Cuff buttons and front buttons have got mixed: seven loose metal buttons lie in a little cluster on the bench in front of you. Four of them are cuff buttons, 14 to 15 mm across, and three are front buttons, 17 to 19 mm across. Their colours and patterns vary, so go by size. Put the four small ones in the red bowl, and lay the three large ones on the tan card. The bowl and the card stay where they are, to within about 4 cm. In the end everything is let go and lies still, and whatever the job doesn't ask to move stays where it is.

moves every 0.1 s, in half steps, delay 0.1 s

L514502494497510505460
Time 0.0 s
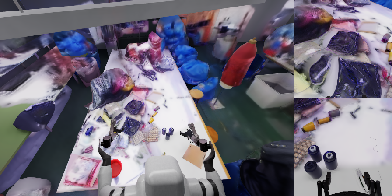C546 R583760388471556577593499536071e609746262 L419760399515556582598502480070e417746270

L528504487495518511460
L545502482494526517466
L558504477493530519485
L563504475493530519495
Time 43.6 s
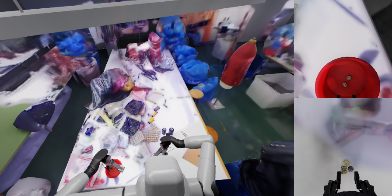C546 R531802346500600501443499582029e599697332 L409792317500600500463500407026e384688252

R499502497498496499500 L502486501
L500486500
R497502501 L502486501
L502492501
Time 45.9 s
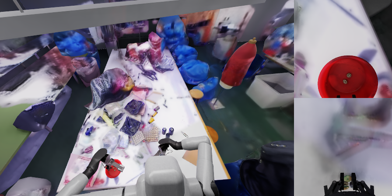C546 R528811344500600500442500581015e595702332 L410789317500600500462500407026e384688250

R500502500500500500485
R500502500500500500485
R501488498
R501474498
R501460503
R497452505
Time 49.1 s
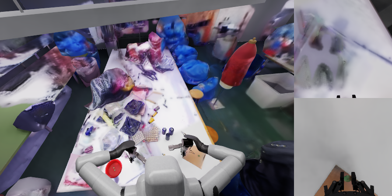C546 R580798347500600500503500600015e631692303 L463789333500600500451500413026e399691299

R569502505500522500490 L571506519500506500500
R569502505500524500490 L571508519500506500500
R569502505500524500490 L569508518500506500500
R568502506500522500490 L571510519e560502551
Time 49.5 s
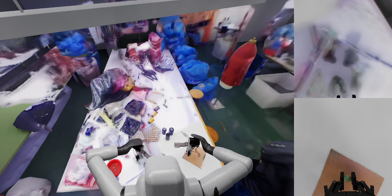C546 R594798348500600500520500598015e635691295 L477790337500600500447500415026e409693310

R571504506500522500490 L571512519500504500500e565500549
R569504505500522500490 L566510524502506501500
R558518504500522500490 L567512522502506501500
R547530505500522500490 L571514519
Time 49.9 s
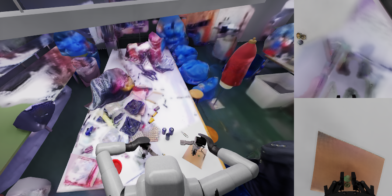C546 R606799350500600500535500594015e637690291 L491792341500600500445500417026e421695318

R542534500500520500490 L568516515498504499500
R525532499501516498490e498518499 L568518515498506499500
R512532497499514497490 L570518516
R504534495497514501490 L570518516500504500500e574508523
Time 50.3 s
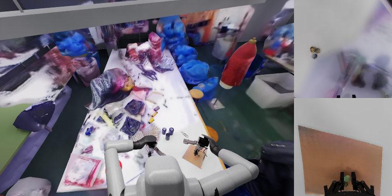C546 R612805350500600500547500588015e637692291 L504795344500600500442500418026e434698323

R504524497500512500490 L569520518500506500500e574508518
R503514499500508500490 L567522522502506501500
R501512498498508499490 L565524516
R500508500500504500515 L562524515500504500500
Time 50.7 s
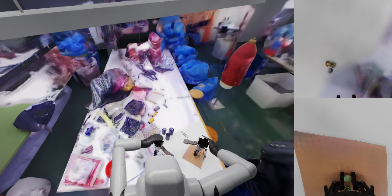C546 R612809350500600500554500584015e636694292 L518799348500600500440500420026e448701326

R501504498500500500515 L557522515500506500500
R501502498500500500512 L536514509
R500484500 L517510502
R500470500 L508508502
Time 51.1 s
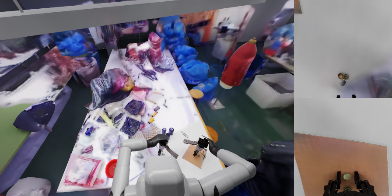C546 R612808349500600499554501584029e637694292 L526801350500600500438500421026e457703326

R501466503 L508506502
R501472503 L506504501500502500500
R501478503 L504504500
R501482503 L504504500
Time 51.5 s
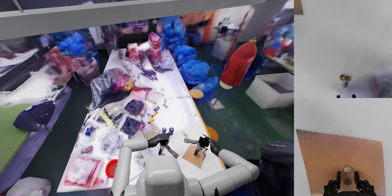C546 R612802350500600499554501584029e638692289 L527801351501600499438500422026e458704326

R501484503 L504504500
R501486503 L504504500
R501486503 L503504499
R502486501 L503504499502502501500
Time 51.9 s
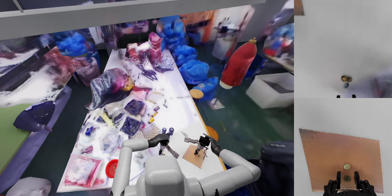C546 R612800350500600499554501584029e638691288 L528802351501600499438500422026e459704326

R502490501 L503504499
R502496501 L503504499
hold
hold
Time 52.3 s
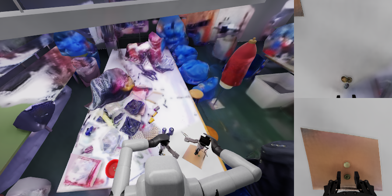C546 R612798350500600500554501584029e638691287 L528802351500600500437500422026e459704326

hold
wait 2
L504510495
L507520490
L506528487
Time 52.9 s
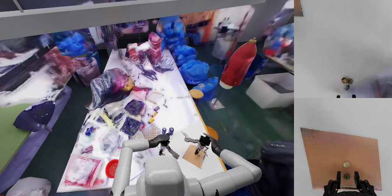C546 R612798350500600500554500584029e638691287 L529804350500600500437500422026e460705326

L505530489
L504524493
L502518496
L500514500
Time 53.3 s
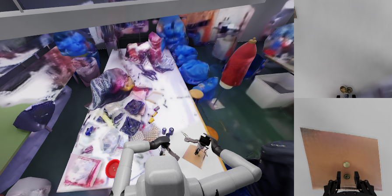C546 R612798350500600500554500584029e638691287 L530809349500600500437500422026e462708325

L500510500
L501506498
L500506500e498516495
L500506500500500500474e498516495
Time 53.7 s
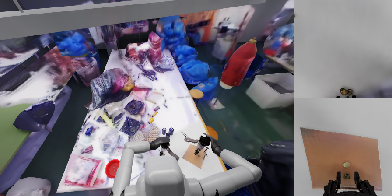C546 R612798350500600500554500584029e638691287 L530810349500600501436500423026e462709324

L499506497498500499474
L498500499498500499485
L498498499500500500489
L498498499499500502489
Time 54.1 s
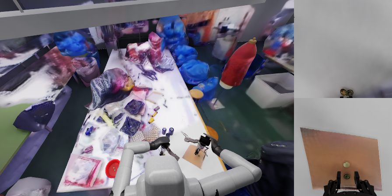C546 R612798350500600500554500584029e638691287 L530810349500600500437500423011e462711324

L498498499500500500489
L500486500
L499472502
L498458504
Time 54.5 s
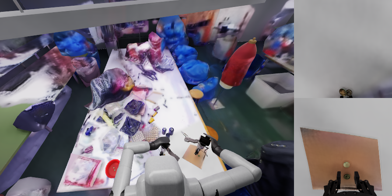C546 R612798350500600500554500584029e638691287 L530808348500600500436500423011e461709325

L499452502
L499470502
L499488502
hold
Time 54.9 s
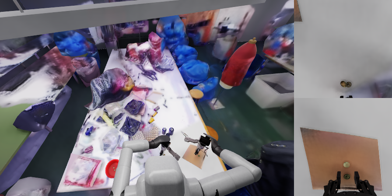C546 R612798350500600500554500584029e638691288 L530803349500600500436500423011e459706326

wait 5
R488500501500494500500 L480488495499496502490
R475500501500488500500 L459476489499494502490
R464500500500486500500 L444470486500494500490
R462502497500486500500 L436468485501494498490
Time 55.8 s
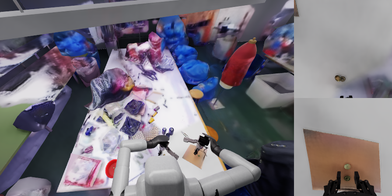C546 R609798350500600500549500587029e638691289 L522799346499600500439499420011e452703326

R466502497500486500500 L441470484501494498490
R465502499500486500500 L441474484500494500490
R463502498499486502500 L439476484
R463502498497488501500 L438480485500496500490e443466490
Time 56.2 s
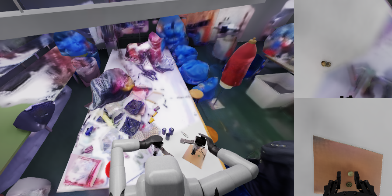C546 R602798350500600500540500592029e637692291 L510793343500600499442499418011e438699325

R465502499500488500500 L436484485500494500490e442466487
R462500499500486500500 L431484486502494501490
R466500497500488500500 L435486484500494500490
R465502499500488500500 L435490484500494500490
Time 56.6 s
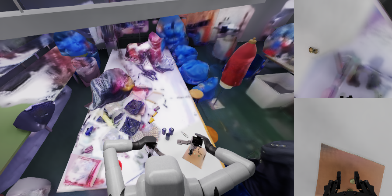C546 R595798350500600500532500595029e636692294 L497790339500600499446499416011e426694321

R465502499500486500500 L433494483502494501490
R465502499497486501500 L435496484502494501490
R466502497498488499500 L435498484500494500490
R465502499500486500500 L432498485501494498490
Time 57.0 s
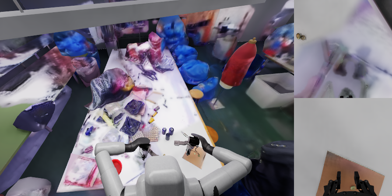C546 R589798350500600500524500597029e634693298 L484789336500600499450499413011e415691314

R465500499500486500500 L435500484500494500490
R465500499499488502500 L434500481500494500490
R463502498500486500500 L431500482502494501490
R466502497500486500500 L435500484
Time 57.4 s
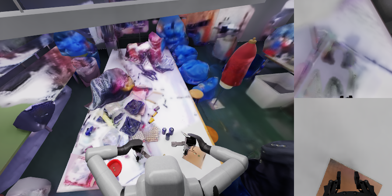C546 R582798350500600500514500599029e632694301 L470788332500600499454499411011e404689305

R464502496499488502500 L435500482500494500490
R465502499500488500500 L431502482500494500490
R465502499500486500500 L435502484500494500490
R465502499500486500500 L435500482500494500490
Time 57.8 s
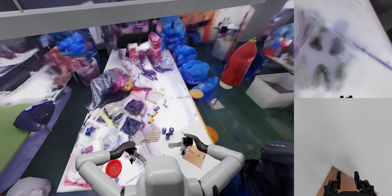C546 R575798350500600500506500600029e630695305 L457788328500600499457499410011e395687294

R463502498500486500500 L431500482500494500490
R464502496498488499500 L435500482500494500490
R466504497498488499500 L435500482500492500490
R465504499500486500500e485514517 L432500480500492500490
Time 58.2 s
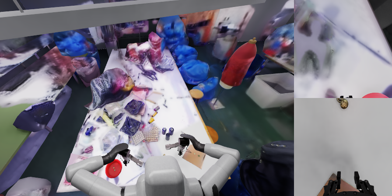C546 R568798349500600500497500600029e626696309 L444788325500600499461499408011e389686281

R467502499499486502500e487514514 L434502481500494500490
R464504496499488502500 L434502481500494500490
R465504499500488500500 L429502481500494500490
R468504498498488499500 L433502483502492501490
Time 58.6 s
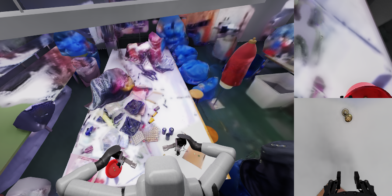C546 R561799349500600500488500599029e623698313 L430788321500600499464499407011e385686267

R468506498498486499500 L437516483502492501490
R464506500500486500500 L438530481500494500490
R468504498500488500500 L444532482497494501490
R463504498500486500500 L460548485497492501490
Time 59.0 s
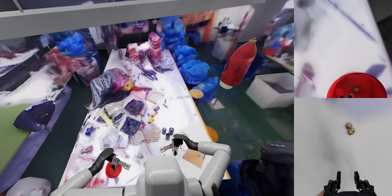C546 R555799349500600500479500598029e619699318 L418792318500600500469500405011e384687259

R456506499500482500500 L473566491500492500490
R468506498499488502500 L484552488
R472506498500488500500 L492540489497496501490
R468508498500486500500 L499540497
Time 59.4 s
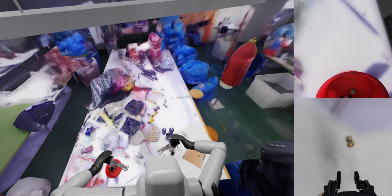C546 R548800349500600501470500595029e614700322 L415802317500600500473500404011e384688261

R463508498498484499500 L498534495497496501490
R469508500498484499500 L498522495e501514507
R473506500500486500500 L499512497500498500514e499512497
R479506498500488500500 L500506496500500500514
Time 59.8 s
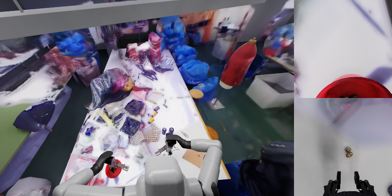C546 R542801349500600500460500592029e609701325 L415807317500600500475500403013e385689263

R483506498500488500500 L499492497500500500512
R485506499500488500500 L499480497
R487504498500490500500 L499460502
R492504498500494500500 L500448504
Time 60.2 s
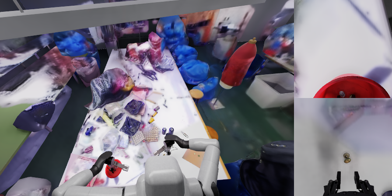C546 R539802349500600500453500588029e607701327 L415803316500600499476499403024e384689260

R496504500500496500500 L501450507
R496502500 L500466504
R496502498498496499500 L500472504
L499474502
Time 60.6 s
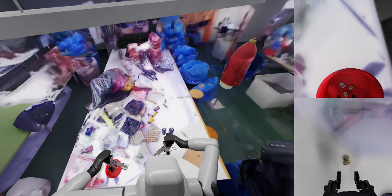C546 R538802349500600500451500587029e606701327 L415795316500600499476499403024e384688255

L500478504
L499484502
R498502499500496500500 L499486502
L499486502
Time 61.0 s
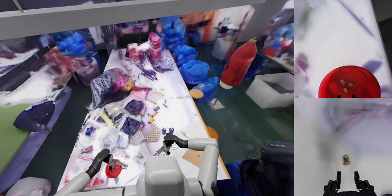C546 R538802349500600500450500587029e605701327 L415791316500600499476499403024e384688253

L499486502
L499486502
R498500499 L499490502
L499496502
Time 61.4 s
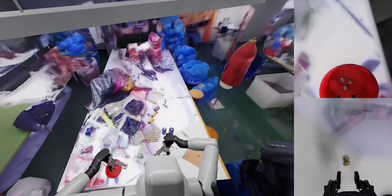C546 R537803349500600500450500586029e605701328 L415789316500600500476500403024e384688252

hold
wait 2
R493512496
R488522492
R490528488
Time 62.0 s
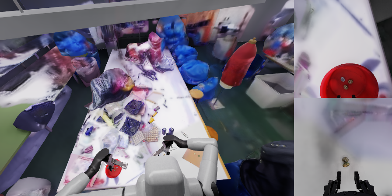C546 R536804348500600500449500586029e604702328 L415788316500600500476500403024e384688251

R493530492
R496526494
R500522496
R501516498
